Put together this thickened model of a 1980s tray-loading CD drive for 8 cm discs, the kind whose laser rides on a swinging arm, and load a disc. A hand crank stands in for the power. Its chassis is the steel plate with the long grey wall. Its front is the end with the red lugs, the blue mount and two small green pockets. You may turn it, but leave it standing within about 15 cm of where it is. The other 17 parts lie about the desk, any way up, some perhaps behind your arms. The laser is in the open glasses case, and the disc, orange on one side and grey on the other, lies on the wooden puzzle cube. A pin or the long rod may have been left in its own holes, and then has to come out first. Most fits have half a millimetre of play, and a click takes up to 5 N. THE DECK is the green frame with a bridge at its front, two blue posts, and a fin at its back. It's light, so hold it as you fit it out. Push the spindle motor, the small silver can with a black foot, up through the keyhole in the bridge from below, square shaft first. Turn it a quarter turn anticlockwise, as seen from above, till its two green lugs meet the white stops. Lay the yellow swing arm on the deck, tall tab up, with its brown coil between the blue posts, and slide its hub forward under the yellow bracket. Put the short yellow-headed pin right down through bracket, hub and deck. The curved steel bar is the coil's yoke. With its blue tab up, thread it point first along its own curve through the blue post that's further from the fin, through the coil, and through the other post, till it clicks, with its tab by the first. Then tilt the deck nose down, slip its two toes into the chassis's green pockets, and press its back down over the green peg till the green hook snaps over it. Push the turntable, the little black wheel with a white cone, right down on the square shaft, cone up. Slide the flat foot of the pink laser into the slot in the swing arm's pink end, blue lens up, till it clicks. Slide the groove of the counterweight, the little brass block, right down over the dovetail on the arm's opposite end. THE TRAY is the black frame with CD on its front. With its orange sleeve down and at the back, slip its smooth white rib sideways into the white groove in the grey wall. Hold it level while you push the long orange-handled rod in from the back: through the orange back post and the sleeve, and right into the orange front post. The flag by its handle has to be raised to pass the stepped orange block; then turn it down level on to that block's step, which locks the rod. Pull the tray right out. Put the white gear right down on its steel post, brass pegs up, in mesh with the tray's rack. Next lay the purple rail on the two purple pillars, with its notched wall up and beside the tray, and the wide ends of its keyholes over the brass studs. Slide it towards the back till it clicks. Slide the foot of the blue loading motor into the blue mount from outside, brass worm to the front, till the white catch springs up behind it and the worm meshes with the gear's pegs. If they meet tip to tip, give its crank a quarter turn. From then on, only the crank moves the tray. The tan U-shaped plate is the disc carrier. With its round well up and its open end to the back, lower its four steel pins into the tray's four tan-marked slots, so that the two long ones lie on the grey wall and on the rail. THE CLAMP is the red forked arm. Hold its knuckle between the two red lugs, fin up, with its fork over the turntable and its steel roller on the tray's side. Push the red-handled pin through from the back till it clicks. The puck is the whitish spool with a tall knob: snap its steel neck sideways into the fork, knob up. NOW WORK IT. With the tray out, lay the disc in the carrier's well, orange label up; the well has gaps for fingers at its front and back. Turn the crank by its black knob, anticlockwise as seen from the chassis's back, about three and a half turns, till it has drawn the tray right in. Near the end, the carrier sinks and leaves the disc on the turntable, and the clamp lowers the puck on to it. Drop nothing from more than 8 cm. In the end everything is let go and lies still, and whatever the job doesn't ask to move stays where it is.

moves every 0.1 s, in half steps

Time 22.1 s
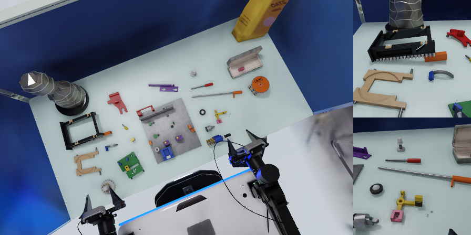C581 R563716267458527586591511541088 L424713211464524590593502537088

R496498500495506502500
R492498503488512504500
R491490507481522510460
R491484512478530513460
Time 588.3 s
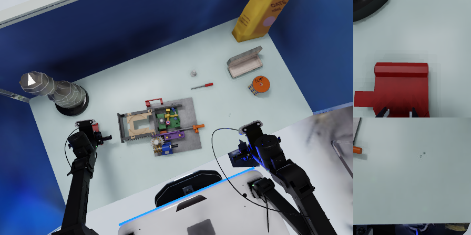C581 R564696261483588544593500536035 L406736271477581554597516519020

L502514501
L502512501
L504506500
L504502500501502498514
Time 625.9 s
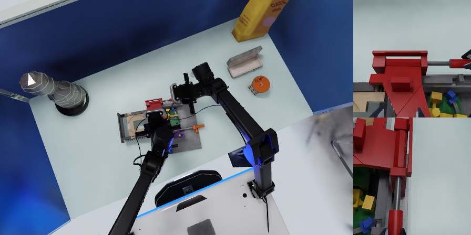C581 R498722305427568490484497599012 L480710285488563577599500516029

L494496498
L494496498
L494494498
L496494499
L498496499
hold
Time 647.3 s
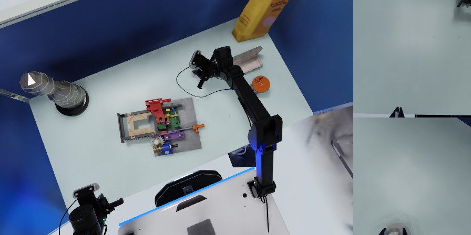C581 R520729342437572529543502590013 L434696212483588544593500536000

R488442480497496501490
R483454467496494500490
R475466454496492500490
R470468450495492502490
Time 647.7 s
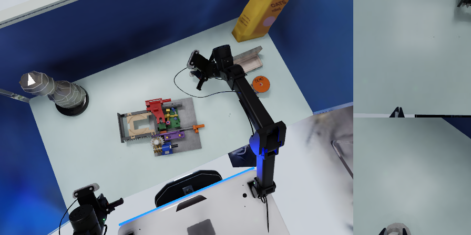C581 R517720336436572526541503591013 L434696212483588544593500536000

R470470450495492502490
R472472450495492502490
R472472450495492502490
R470472450495492502490
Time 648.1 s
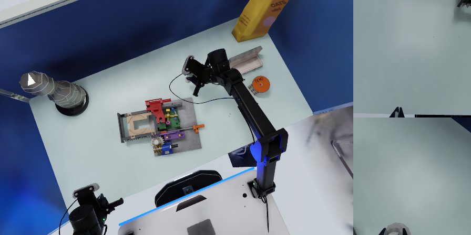C581 R512715327435573521537505593013 L434696212483588544593500536000

R471470448492490503490
R471470448492490503490
R471470448492492503490
R471470448495492502490
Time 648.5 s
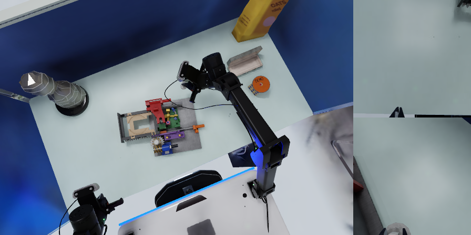C581 R507710319434573516532508594013 L434696212483588544593500536000

R471472448495492502490
R471476448493492502490
R472482446493492502490
R470486445492490503490
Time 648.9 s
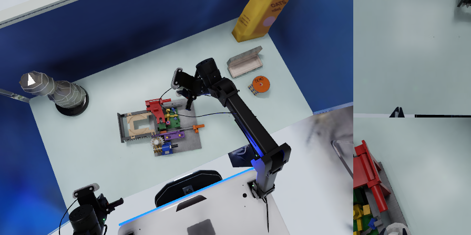C581 R501705309433574510527511596013 L434696212483588544593500536000

R470492445492490503490
R471494443492490503490
R469496443493492502490
R467494442492490503490
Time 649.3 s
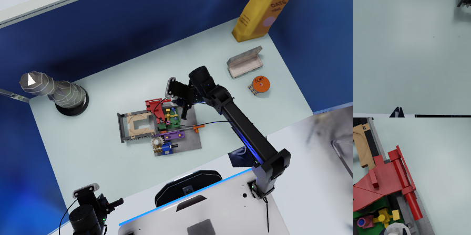C581 R496704299433574504522515597013 L434696212483588544593500536000

R469496443492490503490
R468496445492492503490
R468496445495492502490
R466494444495490502490
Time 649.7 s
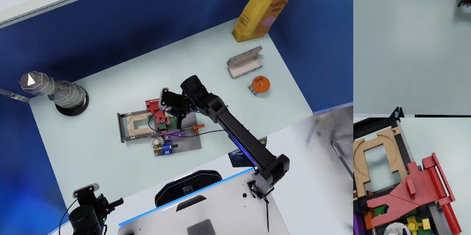C581 R490704289432574497516518597013 L434696212483588544593500536000

R468496449495492502490
R474498456495494502490
R483500467495496502490
R485504477497496503490
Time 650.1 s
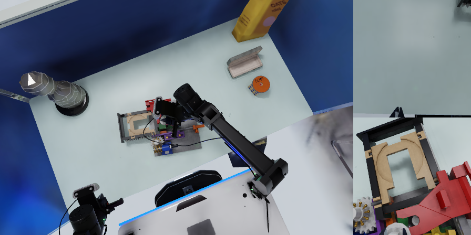C581 R486704281433574493512521597013 L434696212483588544593500536000

R486510480
R486512480497496503490
R489506485
R492506493
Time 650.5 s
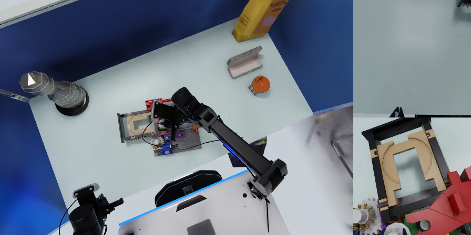C581 R485706278433574491511522597013 L434696212483588544593500536000

R495510496
R495512496
R495512496
R493510495
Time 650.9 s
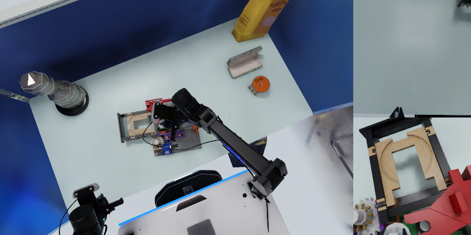C581 R485708278432573492511522597013 L434696212483588544593500536000

R495506496
R498506495
R498506493
R498506493
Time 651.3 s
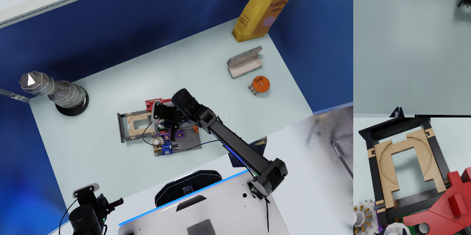C581 R484708278432573492511521597013 L434696212483588544593500536000

R498506493
R498506493
R498506495
R498504495
R500504496
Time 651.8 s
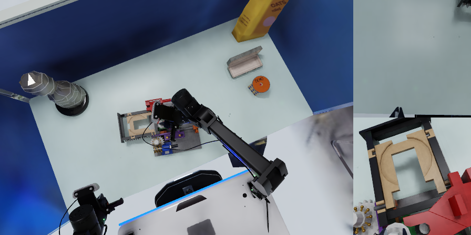C581 R484708278432572492511521597013 L434696212483588544593500536000

R500504496
hold
R500496506
R500496506
R500496504
R499496504
R499496504
R499496502
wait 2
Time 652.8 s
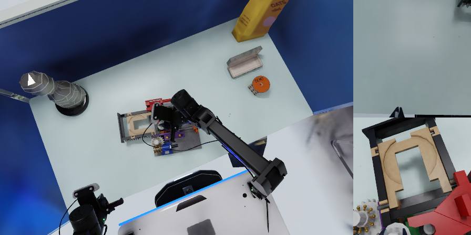C581 R484709277432573490510523597013 L434696212483588544593500536000

hold
R502504501501498498490
R503510499500498496490
R503516497
R504524495
R501522496
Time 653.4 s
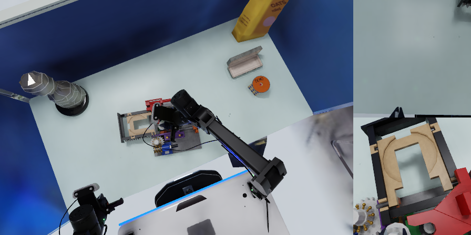C581 R484711277433573489510523597013 L434696212483588544593500536000

R501514498
R500510500
R503510499
R503508499
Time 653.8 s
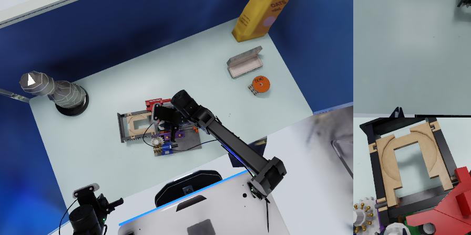C581 R484711277433573490510523597013 L434696212483588544593500536000

R503508499
R502508501
R501506498
R501504498
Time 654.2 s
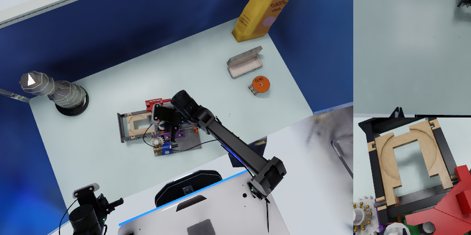C581 R484712277433574490510523597013 L434696212483588544593500536000

hold
hold
R500504506
R499504513499500497490
R498502512
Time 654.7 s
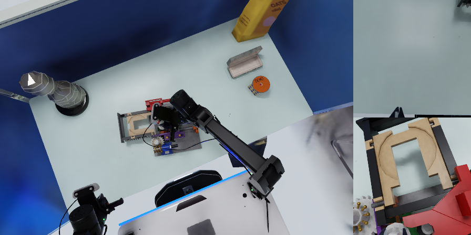C581 R484713278434574489510523597013 L434696212483588544593500536000

R499498514
R499500514
R499500514
R499500513
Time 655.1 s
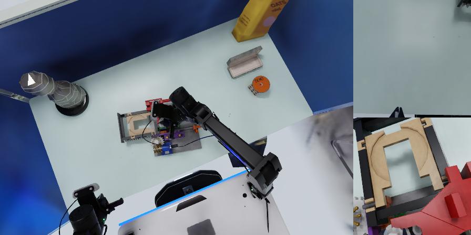C581 R484714280434575490510523597013 L434696212483588544593500536000

R497498514
R498498512
R498498506
R500496504
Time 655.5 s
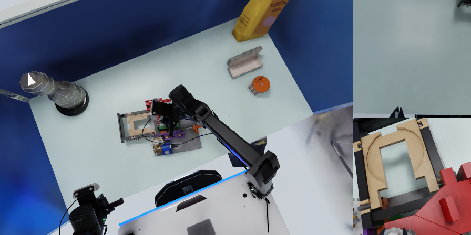C581 R483714282434575489510523597013 L434696212483588544593500536000

R500496504
R500496504
R500496504
R500496504
R500498504
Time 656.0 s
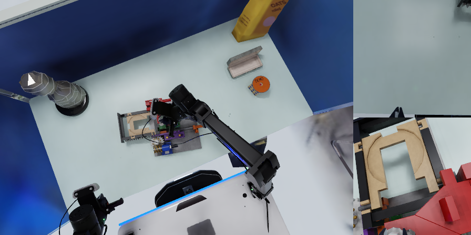C581 R483714282434574489510523597013 L434696212483588544593500536000

hold
hold
R499502508
R498502512
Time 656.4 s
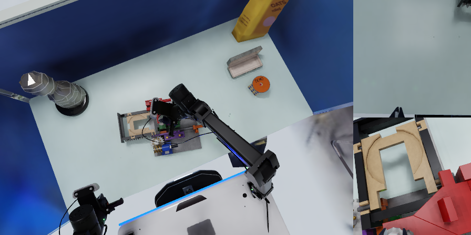C581 R483714282434574489510523597013 L434696212483588544593500536000

R498504516
R499504514
R501504509501500498490
R503504510503502499490
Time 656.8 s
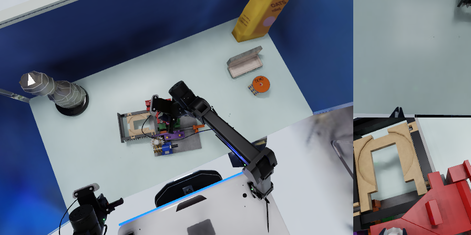C581 R483714285434574489510523597013 L434696212483588544593500536000

R503504514507504498490
R505504521507504498490
R505502526510506497490
R507504531511506498490
R507504531511506498490
R505502530511506498490
R505504530512508496490
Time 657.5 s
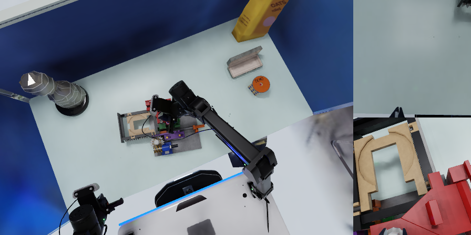C581 R483714285434574489509523597013 L434696212483588544593500536000

R505504530512508496490
R507504531512508496490
R505504530512508496490
R505504530512508496490
R505504530511508498490
R504504523510506497490
R504504517507504498490
R502504511505504498490
R500506504503502499490
R500506500
R500506494498500499490
R500504496
R500502496
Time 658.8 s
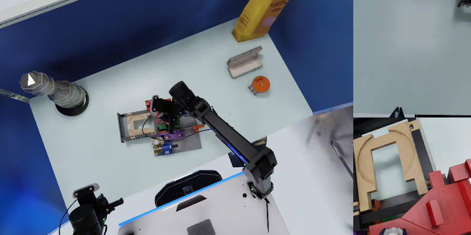C581 R483715285434574489509523597013 L434696212483588544593500536000

R500502496
R500500496
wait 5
R499500497500500500514
R501500498500500500509
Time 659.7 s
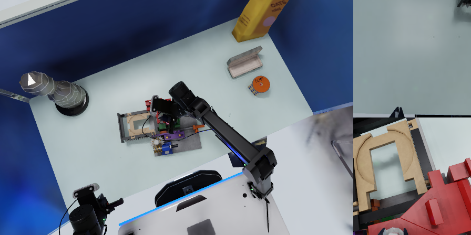C581 R483715285434574489510523597014 L434696212483588544593500536000

R499500497500500500506
R498498493
R498496493
R498496493
R503490497
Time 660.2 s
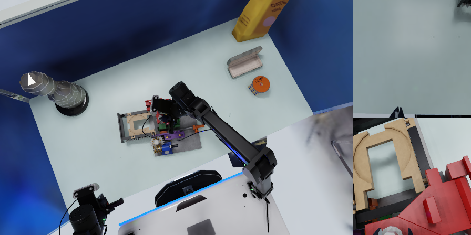C581 R483716285435575490511522597021 L434696212483588544593500536000

R509484499
R523470502
R532458506
R536452506
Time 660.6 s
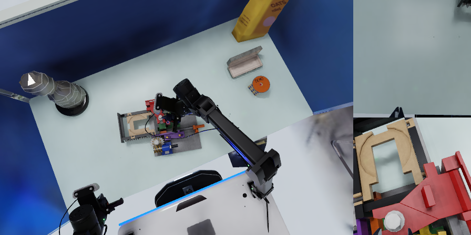C581 R487711286434575490511523597021 L434696212483588544593500536000

R537456504
R522476500
R510490497
R500498496
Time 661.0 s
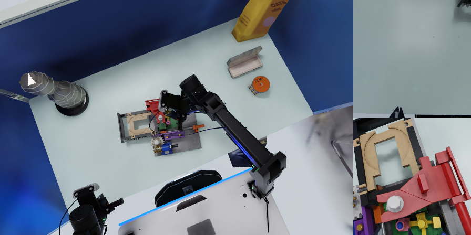C581 R491706287434575490511523597021 L434696212483588544593500536000

R500498496
R499498497
hold
hold
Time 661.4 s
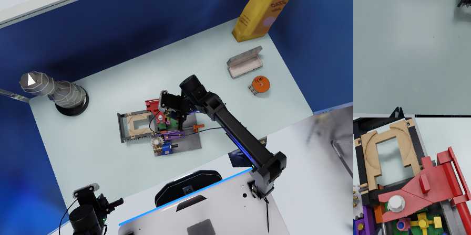C581 R491706287434574490511523597021 L434696212483588544593500536000

hold
hold
hold
R521504506502506501540
R544508513503512499540
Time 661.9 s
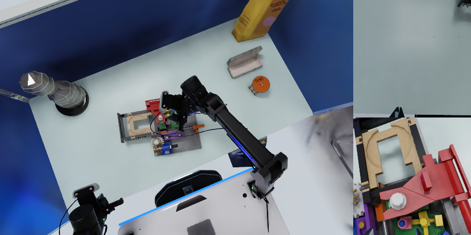C581 R492706286434574490511523597034 L434696212483588544593500536000

R567508522504520500540
R575508529507524498533
R572508530508524497521
R572510530508524497508
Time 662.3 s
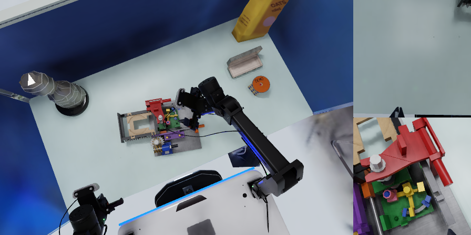C581 R507707290434575501524520595086 L434696212483588544593500536000

R575512527508524497500
R575512529508526497500
R573510528508526497500
R575512529507524498500
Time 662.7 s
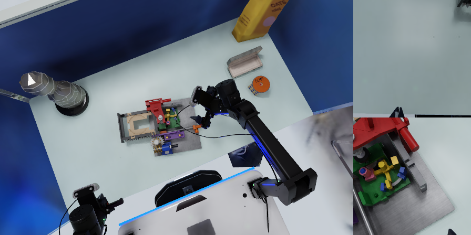C581 R520709294435575513537517591087 L434696212483588544593500536000

R575512529505524498500
R575512527506524496500
R576512525508524497500
R575512527508524497500
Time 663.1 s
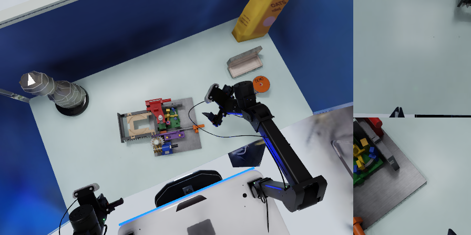C581 R534711297438575524550514586087 L434696212483588544593500536000

R577512528506524496500
R577512528506524496500
R576512525506524496500
R576514525506524496500
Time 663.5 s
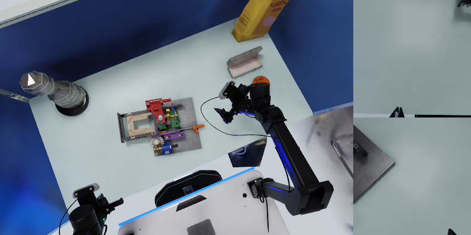C581 R548712302443575534562511578087 L434696212483588544593500536000

R578512526508524497500
R578514526506524496500
R578512526507524494500
R579512524507524494500
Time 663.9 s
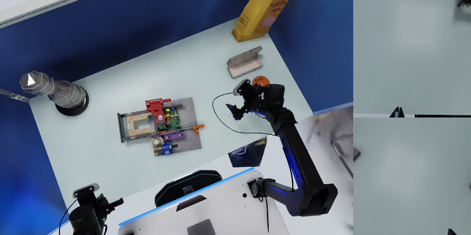C581 R562714306450574544573508568087 L434696212483588544593500536000

R579512524506522496500
R579512524506522496500
R579514524506524496500
R577516523506524496500
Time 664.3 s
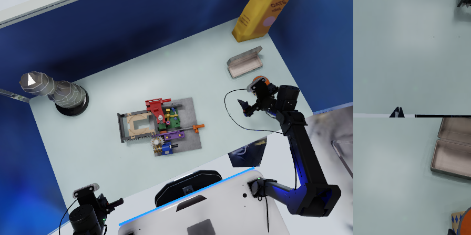C581 R575715309457573554581505558087 L434696212483588544593500536000

R579516524506524496500
R575516523504522495500
R567516520503520497500
R552514516501516496500
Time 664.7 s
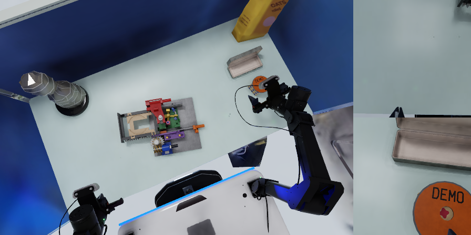C581 R588717313465571561588502548087 L434696212483588544593500536000

R542510512501514496500
R539510511501514496500
R534508511503512499500
R531510510501510498500
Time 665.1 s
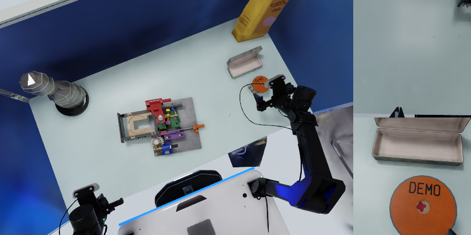C581 R593718315469571564590501543087 L434696212483588544593500536000

R523510507501508498500
R521508506501508498500
R523508507501508498500
R524510505498510499500
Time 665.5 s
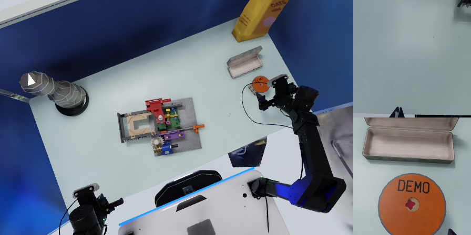C581 R596719315471570565591501541087 L434696212483588544593500536000

R520508504498508499500
R516506504501506498500
R511504504
R509504504
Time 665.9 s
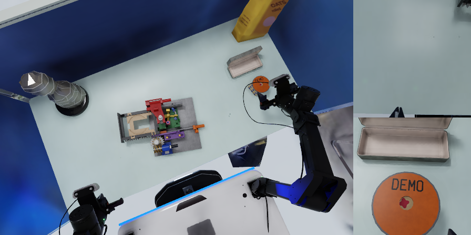C581 R597719316472570566592500539087 L434696212483588544593500536000

R508506501
R506506500
R506506502
R504504501
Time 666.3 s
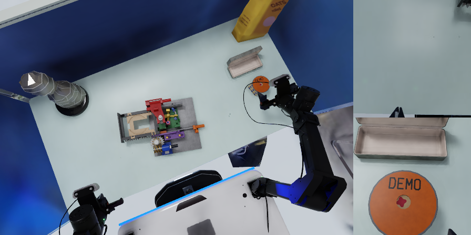C581 R598719316473570566592500538087 L434696212483588544593500536000

hold
hold
hold
R499510508
R498518516
